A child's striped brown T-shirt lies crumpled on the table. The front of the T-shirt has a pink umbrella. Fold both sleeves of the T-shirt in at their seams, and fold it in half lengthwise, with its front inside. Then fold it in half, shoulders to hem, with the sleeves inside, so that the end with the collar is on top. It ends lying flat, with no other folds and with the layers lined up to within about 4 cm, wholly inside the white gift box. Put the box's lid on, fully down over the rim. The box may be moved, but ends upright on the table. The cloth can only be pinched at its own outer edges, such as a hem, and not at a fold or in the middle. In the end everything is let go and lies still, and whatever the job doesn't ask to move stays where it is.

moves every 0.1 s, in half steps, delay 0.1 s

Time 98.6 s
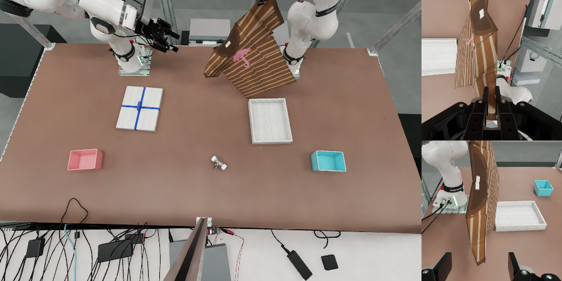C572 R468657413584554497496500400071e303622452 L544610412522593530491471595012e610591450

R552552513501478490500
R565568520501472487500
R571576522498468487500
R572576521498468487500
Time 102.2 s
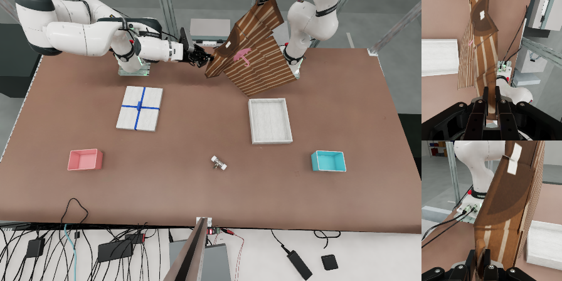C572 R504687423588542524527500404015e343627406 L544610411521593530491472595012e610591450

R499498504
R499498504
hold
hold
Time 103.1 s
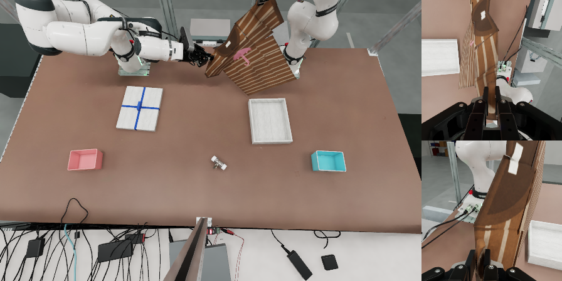C572 R504687424587542525527500404015e343627406 L544610411521593530491472595012e610591450

hold
hold
hold
hold
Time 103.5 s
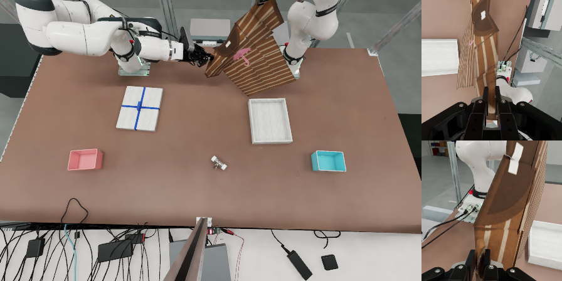C572 R504687424587542525527500404015e343627406 L544610411521593530491472595012e610591450

hold
hold
hold
hold
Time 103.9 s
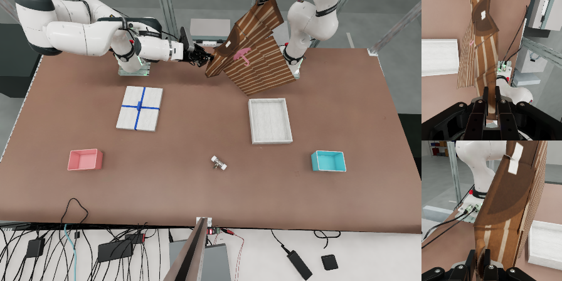C572 R504687424587542525527500404015e343627406 L544610411521593530491472595012e610591450

hold
hold
hold
hold
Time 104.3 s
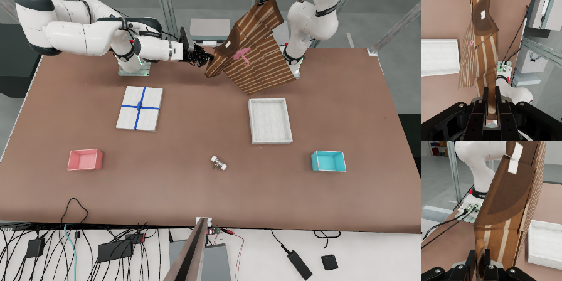C572 R504687424587542525527500404015e343627406 L544610411521593530491472595012e610591450

hold
hold
hold
hold
hold
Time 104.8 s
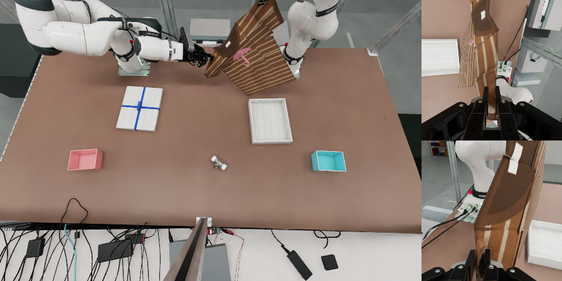C572 R504687424587542525527500404015e343627406 L544610411521593530491472595012e610591450

hold
hold
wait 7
Re502496501
Re503490505
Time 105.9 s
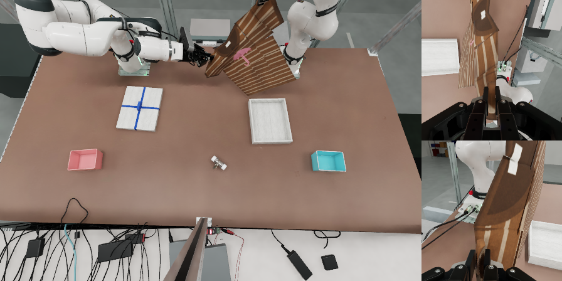C572 R504686424588542525527500404015e343627406 L544610411521593530491472595012e610591450

Re503486508
R499500504e508482509
R498498506e511478512
R496500505e515474513
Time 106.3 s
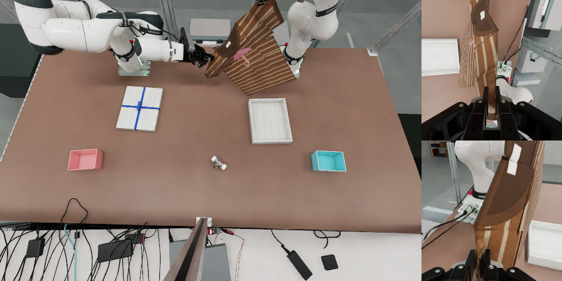C572 R505686423587542525527501404015e343626406 L544610411521593530491472595012e610591450

R497500500e520466517
R497500497e526456525
R501498496e535438539
R505496494e539420555
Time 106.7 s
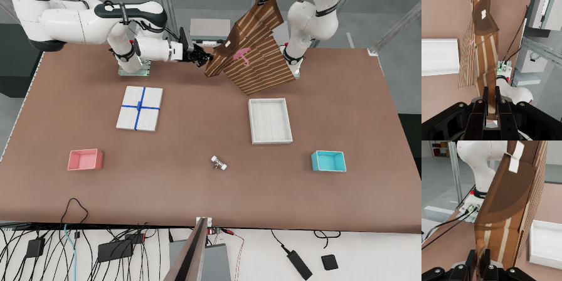C572 R503687424587541526528501404015e344623408 L544610411521593530491472595012e610591450

R508496494e546404572
R509500489495504503490e552388590
R509506487492506506490e557380605
R507516485489506512490e562382612
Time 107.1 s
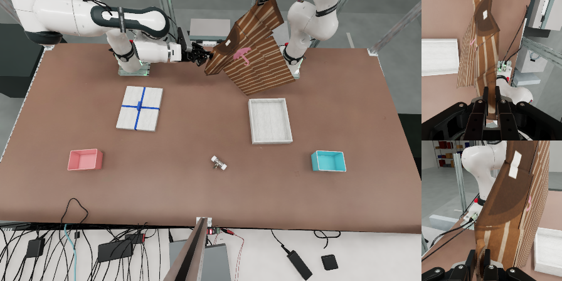C572 R503684425589535529530503405015e345617413 L544610411521593530491472595012e610591450

R506524487488506514490e565388615
R505526488488506514490e566398616
R505526486489508512490e568406617
R505526486491506511490e568416617
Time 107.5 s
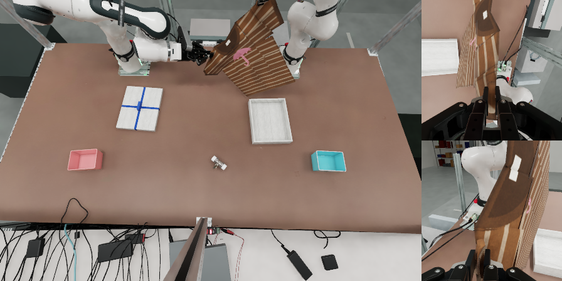C572 R504683425589536528529502404015e350605424 L544610411521593530491472595012e610591450

R503524487492504509490e567428614
R501524490493504508490e564440609
R498520493496502507490e557452602
R498512496e550462594
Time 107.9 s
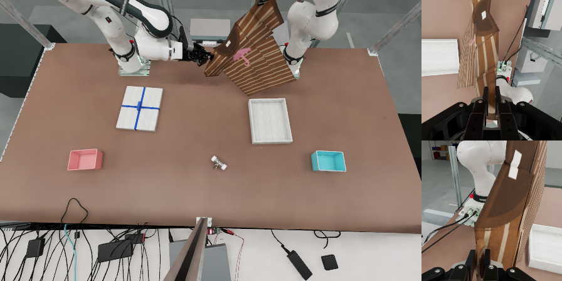C572 R504686424588540525527500404015e358595440 L544610411521593530491472595012e610591450

Re544472586
R500494497e540478582
R498490499505502497490e534484577
R498488499
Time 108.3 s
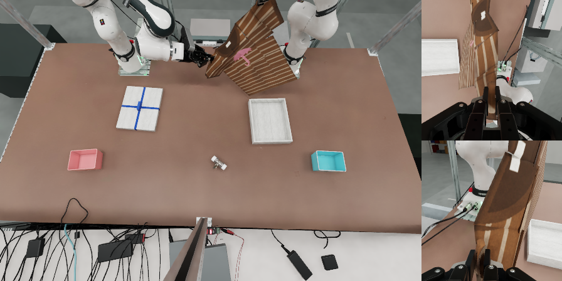C572 R505688424587543524527499404015e366590453 L544610411521593530491472595012e610591450

R497490500
R496492505
R498490509
R498492509
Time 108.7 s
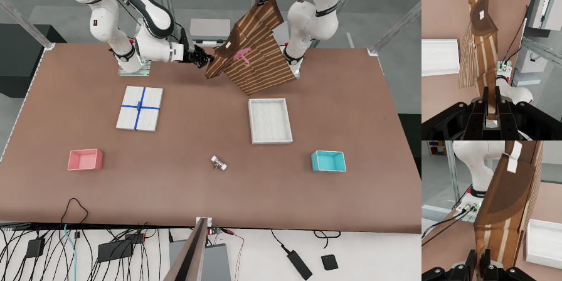C572 R505687423587542524526500404015e369589459 L544610411521593530491472595012e610591450

R496492507
R496494505
R495496503
R495496503
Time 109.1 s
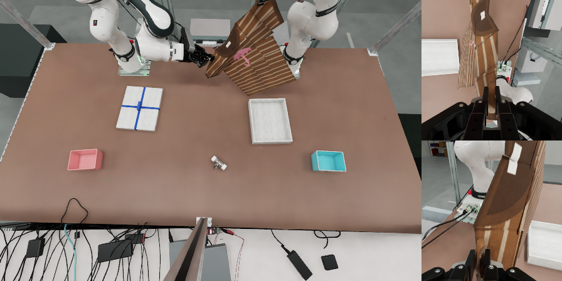C572 R505687423588542524527500404015e369589459 L544610411521593530491472595012e610591450

R495496503
R496496502
hold
hold
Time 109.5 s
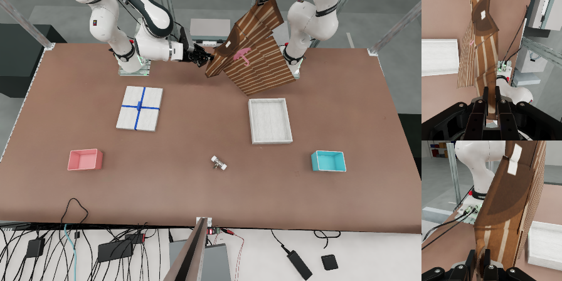C572 R504686424588541524527500404015e368589459 L544610411521593530491472595012e610591450

hold
hold
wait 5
R492496501506496505490 L499504504503500505490
R483488504511494509490 L499508510505500510490
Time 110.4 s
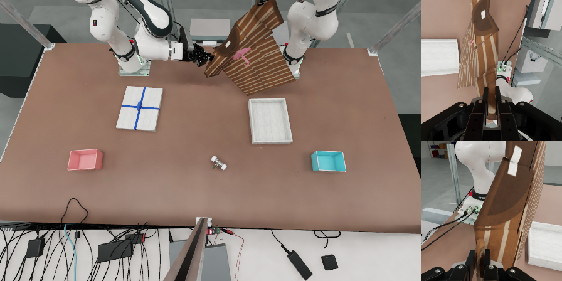C572 R504686424588541525527501404015e368589459 L544610411521593530491472595012e610591450

R467472508521488518490 L497514519510500516490
R453454512530484523490 L496522529514498523490
R443440511536482526490 L498526538519498530490
R438434510540480527490 L506528545519498533490
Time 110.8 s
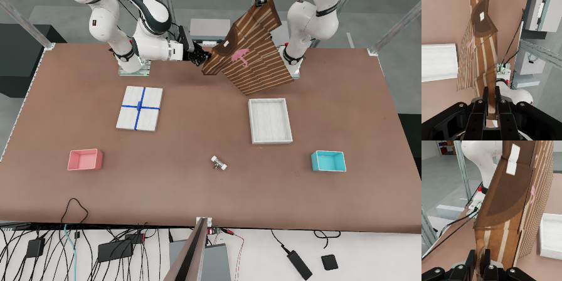C572 R500684426582546534532513406015e364589459 L542612412517593533494468595012e612591451

R435436510542480528490 L512528547521496534490
R435442510540480530490 L512530550521496534490
R437448509539480534490 L511530552519496536490
R440452508538480536490 L508532552521496537490
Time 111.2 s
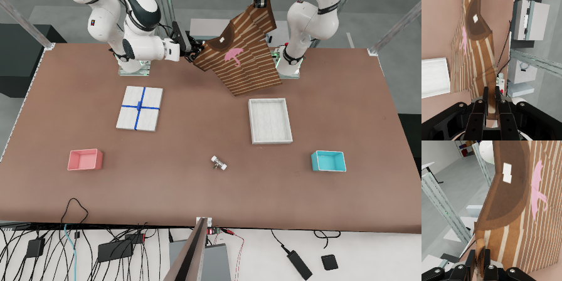C572 R491673428572545552538536415015e358589459 L542615415506591541500459591012e619589457

R438454507538480536490 L506532551521494537490
R441458504537480537490 L506532551522494535490
R442464500537478540490 L506530548522494535490
R447470497535478541490 L505530546521494537490
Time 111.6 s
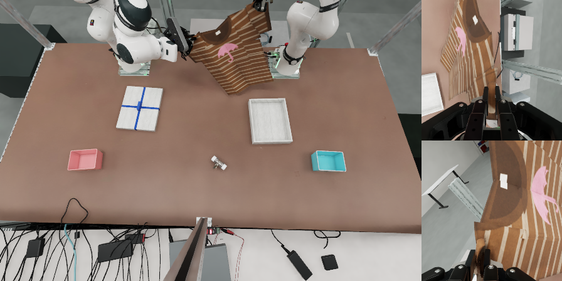C572 R481663432561540568541558429015e357590458 L542618420494587549507452587012e626588464

R453478493534476543490 L502528544521494537490
R458484490533476545490 L503528542522494538490
R462488488533474545490 L503526540522492538490
R465490488533474545490 L504526535522492538490
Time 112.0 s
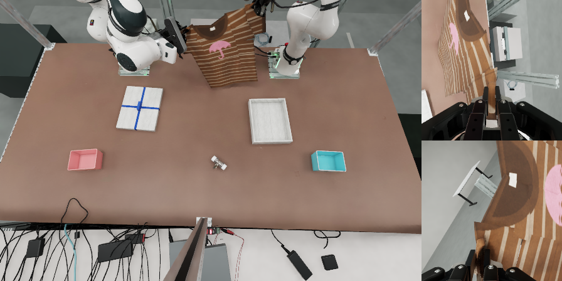C572 R473654434547531582539576448015e363590456 L542622424483581557515445582012e631588469

R465476488522476551490 L505536536517492541490
R464460490512478556490 L507546538513492546490
R475466489503482545490 L507538535510490538490
R476460487496480547490 L509544532508490539490
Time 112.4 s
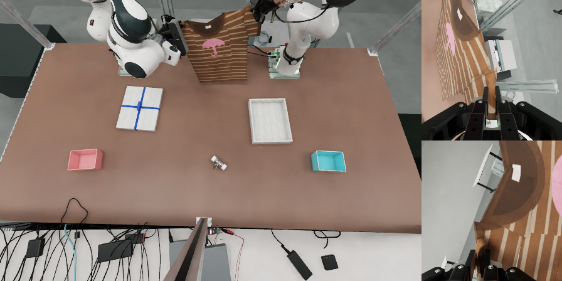C572 R468648435532526591529589464015e373590454 L542628426472573562525443578012e636589473

R476460487495478551490 L509548526507490543490
R482462487494478556490 L503554521506490545490
R489472485494478553490 L503554518507490543490
R498486485492480549490 L500548518507490538490
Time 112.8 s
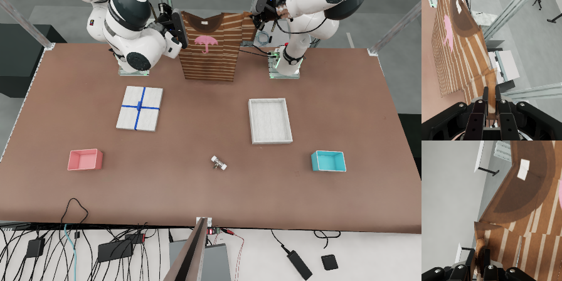C572 R464638436519528594516594468015e377591453 L543636428461567563534447577012e641590479

R500502484491484540490 L498530517506488529490
R502508483487488534490 L495522514506488527490
R499510483485490529490 L492514512506488524490
R495506485484492528490 L492512512506490524490
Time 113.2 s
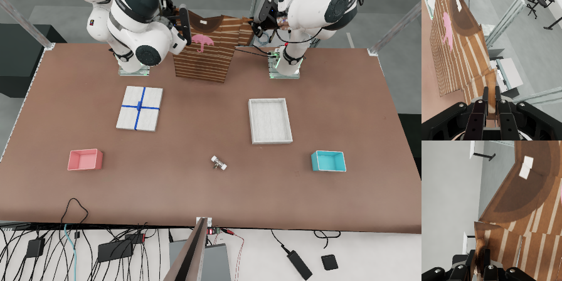C572 R464634435509531595506595468015e384592452 L543642429454561564540450577012e643591481

R495504488482492527490 L491512511506490521490
R496504489483494525490 L492510509506490521490
R498504490483494525490 L492510509506490521490
R497508492485494524490 L492508509506488521490
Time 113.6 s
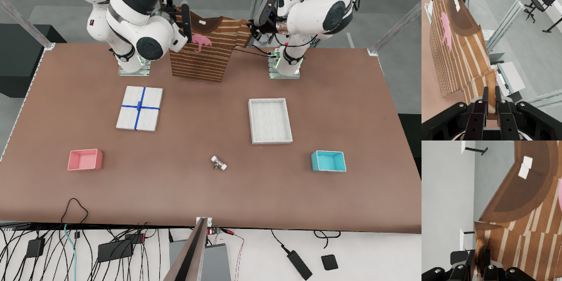C572 R464632434506536593502593464015e385592452 L542645429450558565543452576012e644591481

R498512493486494522490 L495502509507488517490
R500516494489494519490 L496498510505488512490
R501520493490496518490 L499492510504490511490
R501522493491496516490 L498490509504490511490
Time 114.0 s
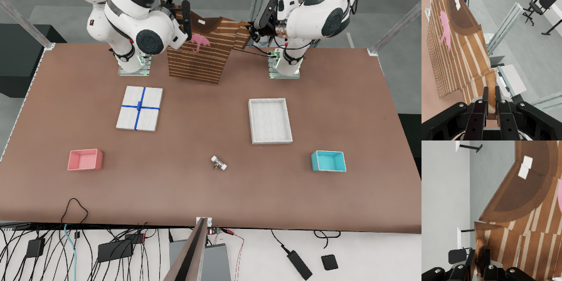C572 R463630434504538592500592462015e386593452 L541647429448556565545453576012e644591481

R500522494491496516490 L498490509505490510490
R500520494491496516490 L498492509505488510490
R501516496494496513490 L499494510505490507490
R503510497495498509490 L502498510503494505490
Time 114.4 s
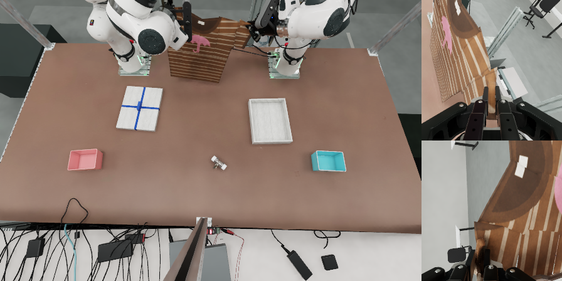C572 R463632434501541591496591460015e387593452 L541646429445554564544454577012e645591482

R503506497496498505490 L502498510
L499498504
R497498497 L496500502
R496496499 L494500498
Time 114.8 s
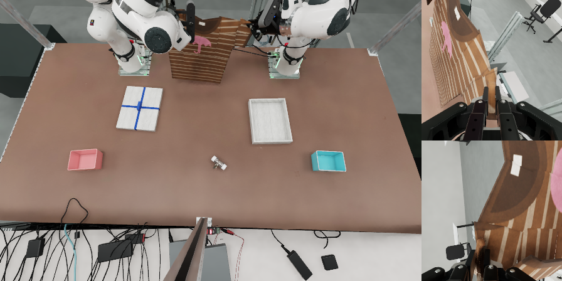C572 R464634434498543590494590457015e389594451 L542646430442552563544455578012e647593485

R496496499 L495500496
L495500496
R499498504 L497500495
R499498504 L497500495
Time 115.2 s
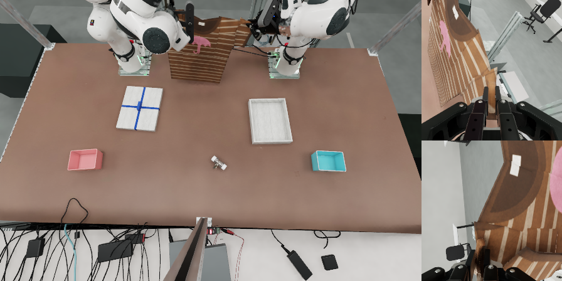C572 R463633433499543590493590457015e389594451 L541646431443552563544454578012e648593485

R499498504 L497500495
R499498504 L497500495
L497500495
L497500495
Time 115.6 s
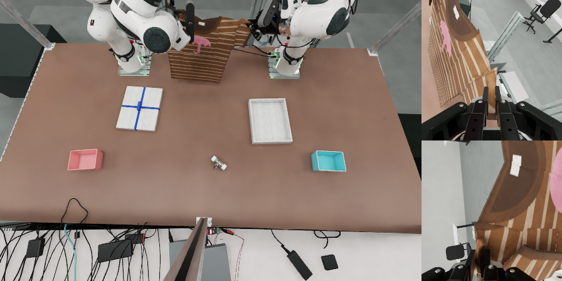C572 R463633433499543590493590457015e389594451 L541646431443552563543454578012e648593485

R497486500488498505490 L488518495502500510490
R496476499474496515490 L480538496501500520490
R495466496460494521490 L471560496501502530490
R498456496455494524490 L467576501501502535490
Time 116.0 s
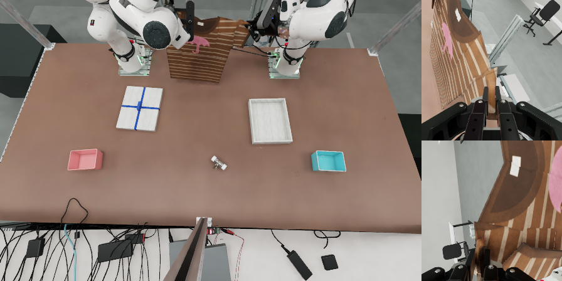C572 R463632433496548588491587452015e389593452 L539647429440549563545456578012e647592483

R500454497451494526490 L465582504501502538490
R500458494451492526490 L462582504501502538490
R501462493452492527490 L463578503500500537490
R502466491454494526490 L466574502498500536490
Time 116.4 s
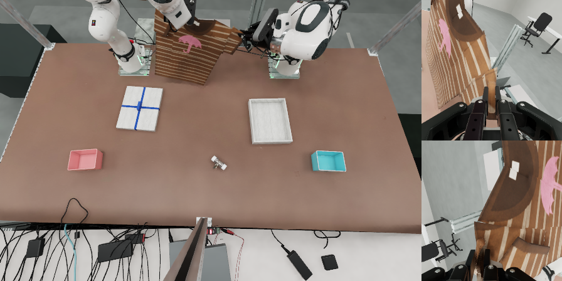C572 R461626433486566574484572433015e389593454 L533657429432537564552463577012e644590477

R505476491462496522490 L473560503498500530490
R509486489470496519490 L482546503499502523490
R512498489483498514490 L490528502498502514540
R514506491491498511490 L497514503496500510540
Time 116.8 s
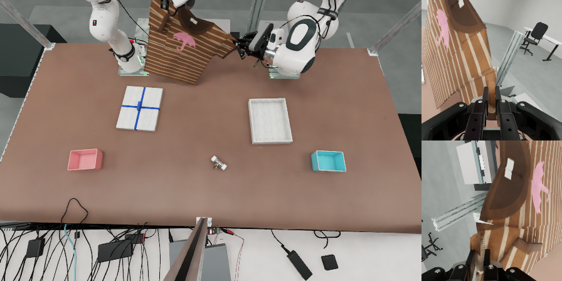C572 R460620433479576561480558421015e390593455 L528666429428527564557469576012e639589470

R514510491495500509490 L502504504496500507540
R511510491496500507490 L503498505496500507540
R508508491496500507490 L503498505496500507536
R507508492498500506490 L503498505498500506524
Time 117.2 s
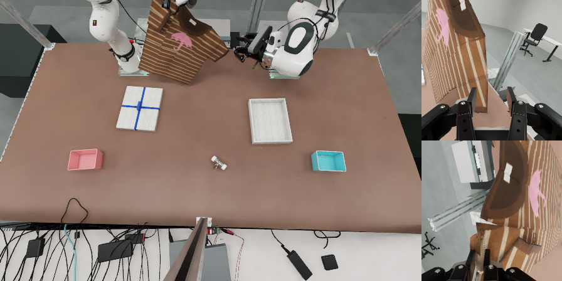C572 R461620432477577559480556419015e393594455 L528667429428526564557470576052e637588469

R507506492 L505500507496500505512
R507506492 L505500507
R504504495 L505500507
L505498507
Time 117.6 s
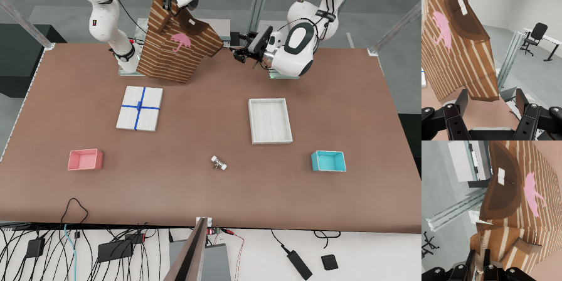C572 R461621431475577558478554419015e395595455 L528667429428526564558473577070e637588469

L503496505
R499496504 L503496503
R497496503 L503494503
R497496503 L503494503
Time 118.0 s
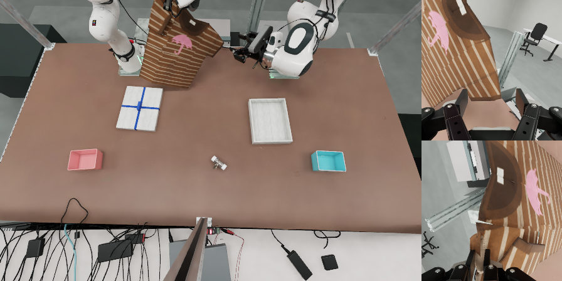C572 R462621431475578558478554419015e396595454 L528668429427525564558473577070e638589469

R497498503 L507488501495494496500
L508482499492488491500
L515466498486480483500
L523454501480472477500
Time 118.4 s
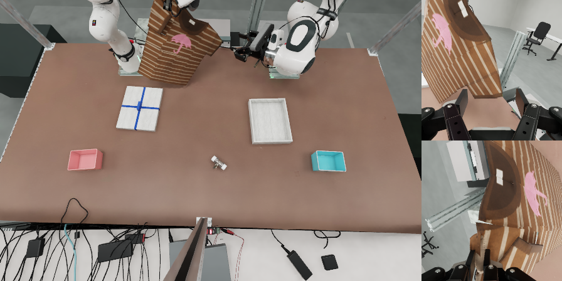C572 R462621431475578558478554419015e396595454 L528666428426527561555474579070e641590473

L530446505474468472500
L539446507469466468500
L544448504468464467500
L545452500466462465500
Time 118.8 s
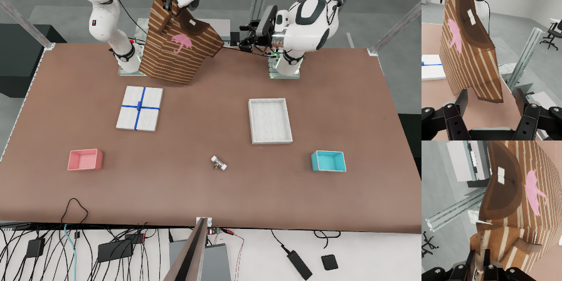C572 R462621431475578558478554419015e396595454 L530657428421540546540478589070e652596490

L544458496468464467500
L538466493469466468500
L532478491475472473500
L526486488480476474500
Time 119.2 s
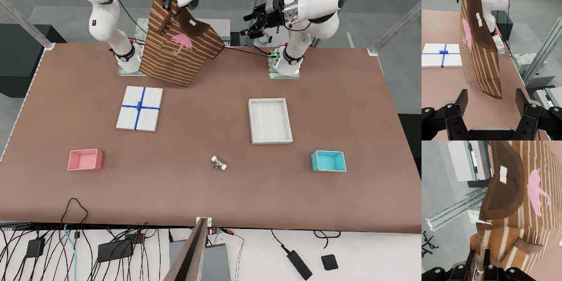C572 R461621431475577558479554419015e395595454 L535647429420555526523488597070e659608509

L523494486483478477500
L519498485486482477500
L516496485487484478500
L515496486489486480500
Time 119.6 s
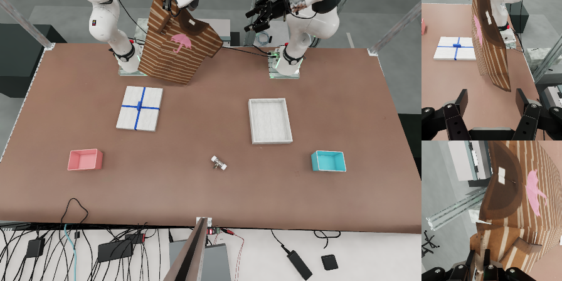C572 R461621431475577559478555419015e395595454 L537644429422561514513494599070e660615517

L512492486487486481500
R504500501 L512488486487484481500
R504500501 L511490488489486482500
R504500501 L509496487492490485500
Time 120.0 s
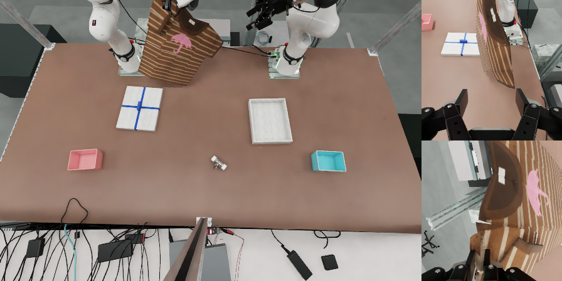C572 R461621431475577559479555419015e395595454 L538643429424565508508497600070e659618520

L508500488495492485500
L506506487496494486500
L505506488498494487500
L505506488498496487500
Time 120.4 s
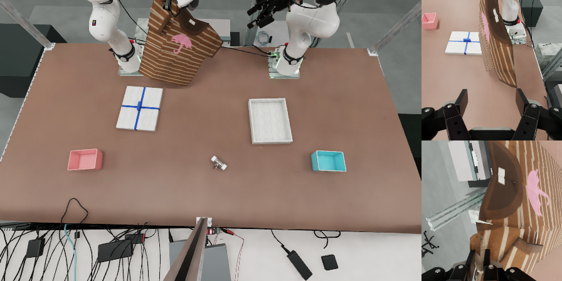C572 R461621431475577558479554419015e395595454 L539642429425566505506499600070e659619522

L502504491498496490500
L500502494499498492500
hold
hold
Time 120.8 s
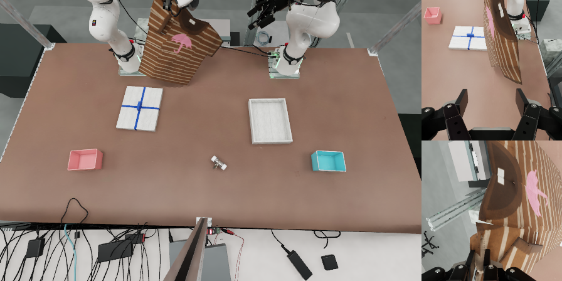C572 R462621431475577559479555419015e395595454 L540642427428569502503501600070e657619523

hold
L497502497
L497502497
L497502497
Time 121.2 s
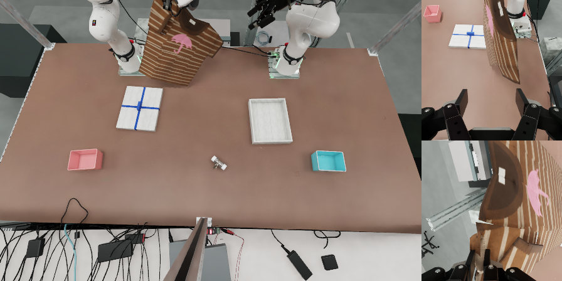C572 R462621432475577559479555419015e395595454 L540642428428570502503501600070e656619523

hold
hold
hold
hold
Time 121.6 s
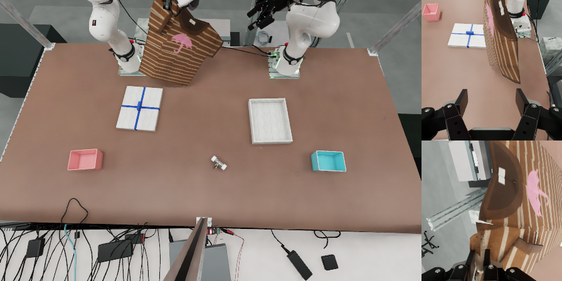C572 R462621432475577559479555419015e395595454 L539643427429570502503500600070e656618522

hold
hold
hold
hold
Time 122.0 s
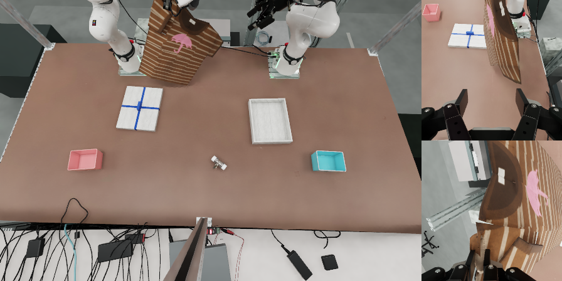C572 R462621432475577559479555419015e395595454 L539642427429570502503499600070e656618522

hold
hold
hold
hold
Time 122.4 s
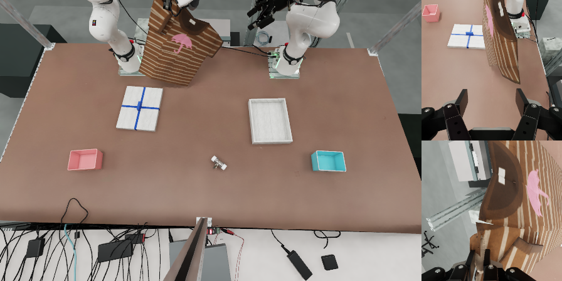C572 R462621432475577559479555419015e395595454 L539642427429570503504500600070e656618522

hold
hold
hold
hold
